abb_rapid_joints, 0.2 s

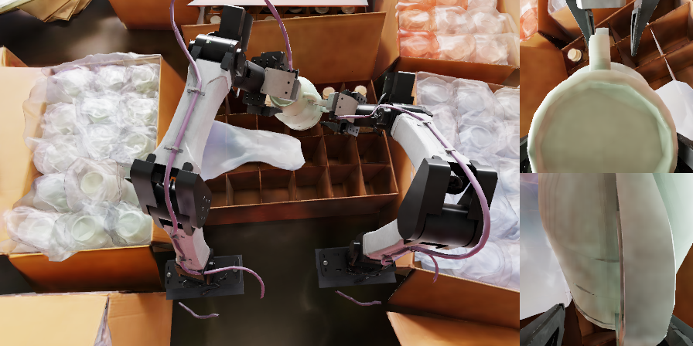R joints -12 94 60 -24 -52 -81, 387 -158 438, 48 70 -52, 86 -29 41, 56. L joints -19 109 111 -65 37 90, 389 -28 543, 14 -68 -71, -84 29 -45, 85. Camera -15 48 1099, 34 -2 -94, -7 -100 -1
T_ROB_R: MoveAbsJ [-12.2,94.1,59.8,-24.0,-52.1,-80.9], vmax, fine, tool0;
T_ROB_R: g_MoveTo 56.1;
T_ROB_L: MoveAbsJ [-18.8,109.4,110.6,-64.6,36.9,90.4], vmax, fine, tool0;
T_ROB_L: g_MoveTo 85.5;

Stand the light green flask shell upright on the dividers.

T_ROB_R: MoveAbsJ [-11.5,95.0,59.3,-19.2,-51.3,-78.4], vmax, fine, tool0;
T_ROB_R: g_MoveTo 51.0;
T_ROB_L: MoveAbsJ [-18.7,108.6,110.3,-64.4,36.9,90.4], vmax, fine, tool0;
T_ROB_L: g_MoveTo 45.0;
